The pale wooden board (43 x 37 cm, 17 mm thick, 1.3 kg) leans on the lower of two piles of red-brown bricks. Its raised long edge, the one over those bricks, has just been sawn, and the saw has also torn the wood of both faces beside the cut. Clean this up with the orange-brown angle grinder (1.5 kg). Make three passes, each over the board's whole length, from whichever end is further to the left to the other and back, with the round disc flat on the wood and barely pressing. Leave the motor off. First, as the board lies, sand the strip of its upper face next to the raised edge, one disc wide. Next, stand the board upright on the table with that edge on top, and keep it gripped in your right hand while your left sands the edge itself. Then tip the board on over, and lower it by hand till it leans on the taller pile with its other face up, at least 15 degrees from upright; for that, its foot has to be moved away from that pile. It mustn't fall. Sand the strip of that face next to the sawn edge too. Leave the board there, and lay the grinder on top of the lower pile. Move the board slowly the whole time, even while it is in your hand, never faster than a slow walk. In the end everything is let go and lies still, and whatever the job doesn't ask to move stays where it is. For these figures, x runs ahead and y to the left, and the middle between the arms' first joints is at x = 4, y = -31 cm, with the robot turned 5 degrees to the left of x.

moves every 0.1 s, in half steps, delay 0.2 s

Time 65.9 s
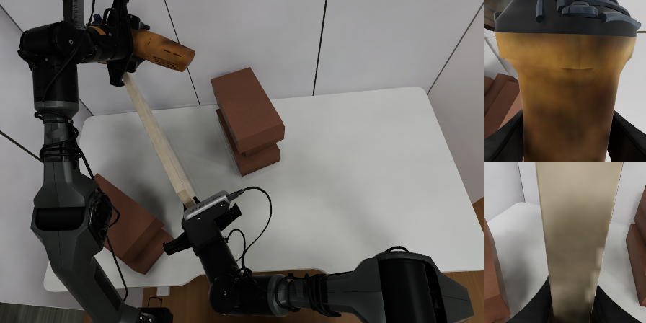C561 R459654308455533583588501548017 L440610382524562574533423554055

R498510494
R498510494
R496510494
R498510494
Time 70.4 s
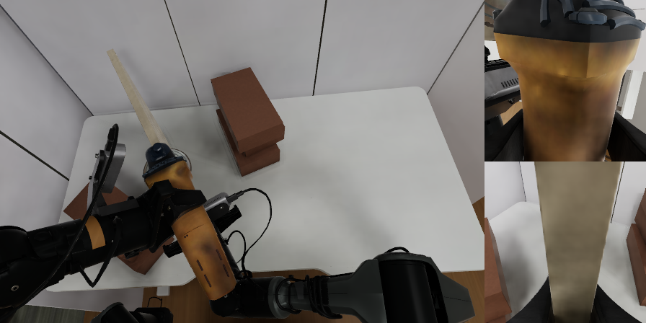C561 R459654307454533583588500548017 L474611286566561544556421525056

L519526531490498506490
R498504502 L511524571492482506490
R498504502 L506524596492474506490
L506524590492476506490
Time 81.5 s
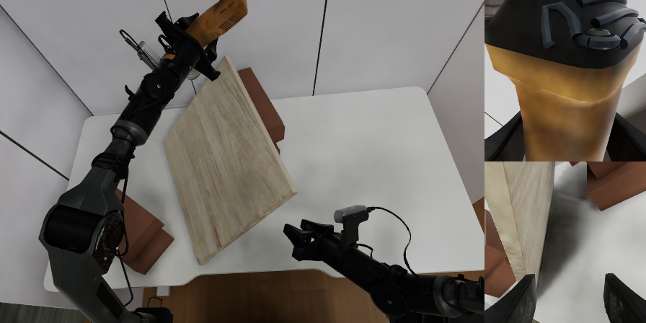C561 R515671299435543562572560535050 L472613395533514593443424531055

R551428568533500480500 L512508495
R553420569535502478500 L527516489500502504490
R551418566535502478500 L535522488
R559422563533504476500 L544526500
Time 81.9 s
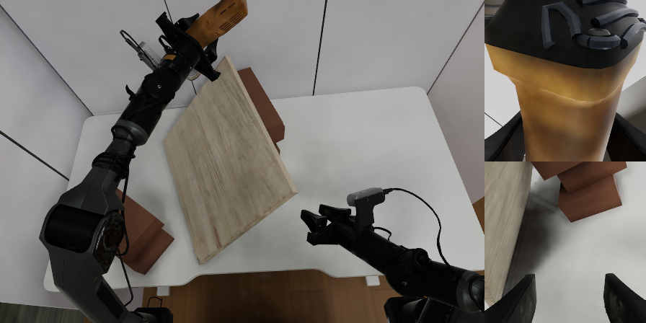C561 R526670307442550565581546537050 L472614395533514594444423531055

R567428559529506473500 L547528516500502498490
R562432553527506473500 L539526524
R566436547523508471500 L525516519
R568438543521508471500 L512500509
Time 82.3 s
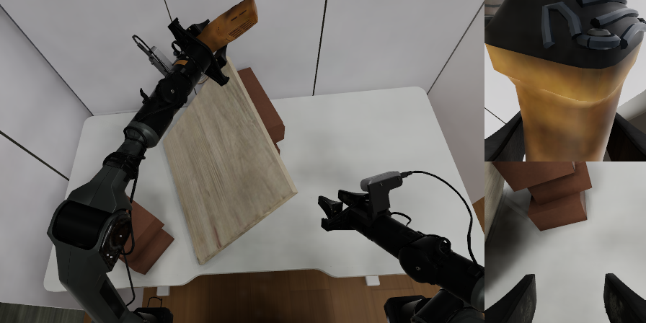C561 R535667313451554568587534536050 L477618395533515593445423532055

R566438541519508473500 L504484500
R558436539521508475500 L502474496506498496490
R548434536523508481500 L502470496506498496490
R540432536525506485500 L504472496506500496490
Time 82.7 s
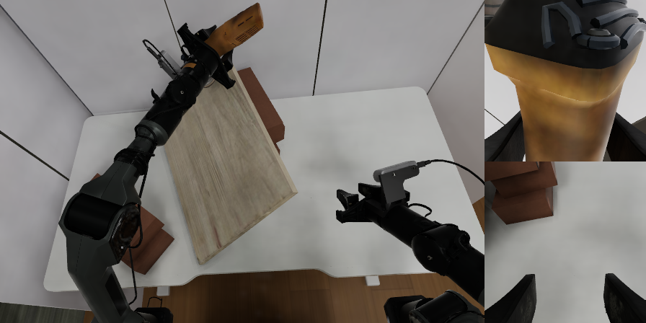C561 R547666317464564568593519532050 L480624398533517593445423533055

R532432534525504489500 L506476494
R524432533524502491500 L506482494
R521434531524502491500 L504490494
R519434531524502493500 L502496498
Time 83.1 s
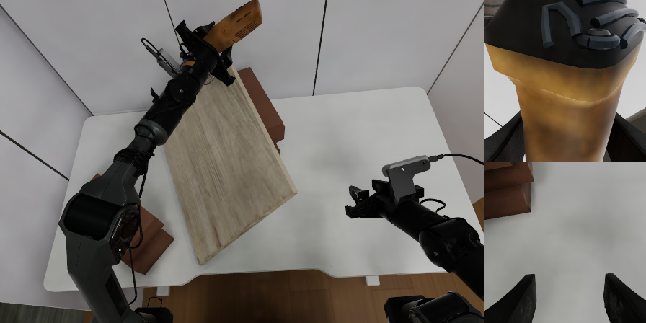C561 R554665318472567569595511528050 L480622398532514594444424531055

R521434531526502493500
R520434533526502493500 L500506502
R515434531526500493500 L500506502
R509436530526498495500 L498506502
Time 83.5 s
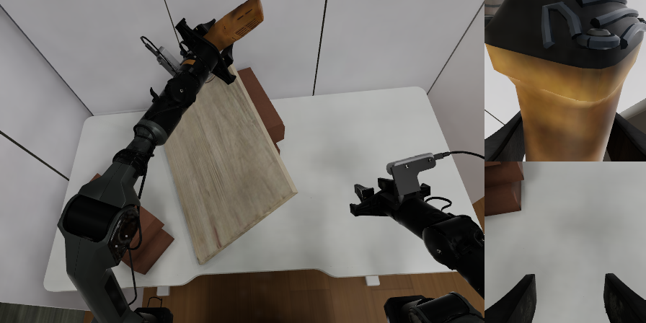C561 R557665318476569569596508526050 L480620397533513594443424531055

R507436530526498495500 L500506502
R505438528526498497500 L500506500
R503438528526498499500 L500506500
R503438528526498499500 L500504500
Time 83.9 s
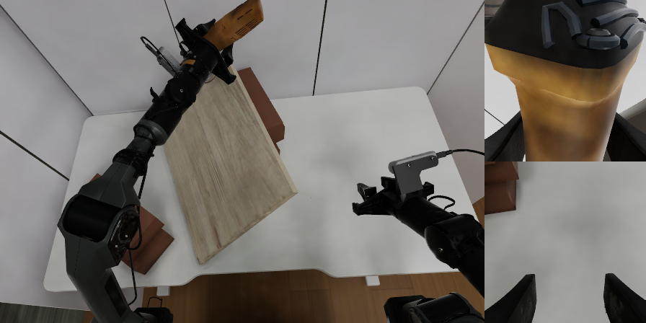C561 R558664319477569569596506526050 L480620397533513594443424531055

R501438528526498499500 L500504500
R501448524522500499500 L500504500
R501464518516500499500 L500504500
R500482510508500500500 L498504500
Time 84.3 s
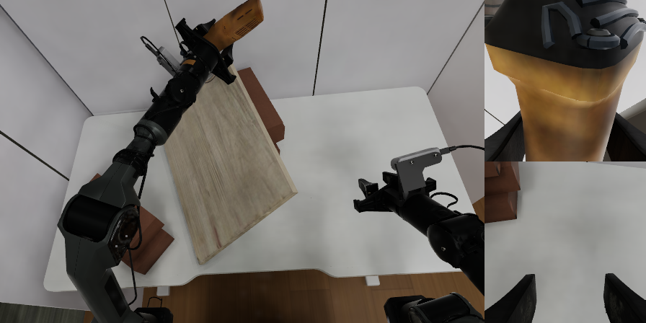C561 R558660321477565573596504527050 L480620397533513594443424531055

R500494504 L500504500
L500504500
L500504500
L500504500
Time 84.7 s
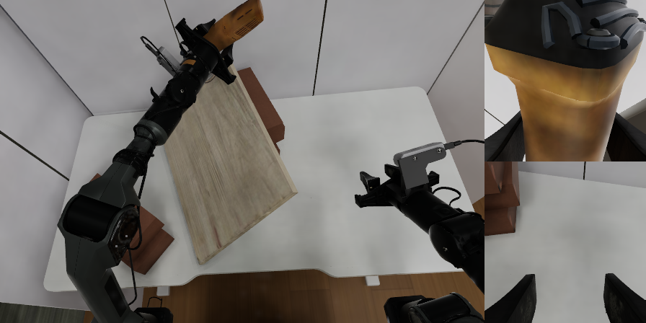C561 R558657323477561576596502527050 L480620397533513594443424531055

hold
L504508502
L506512506
L508516508498500498490
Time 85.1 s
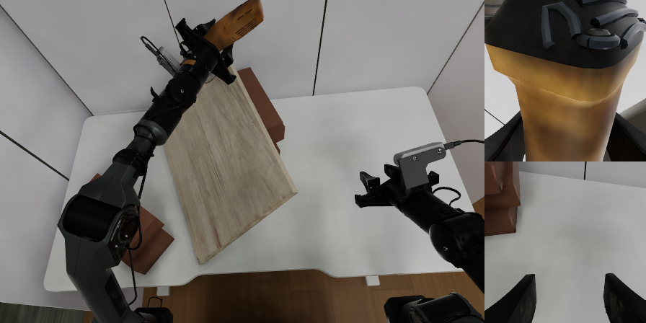C561 R558657323477561576596502527050 L480620397533513594443424531055

L512516509
L514512509
L512502507
L514496505
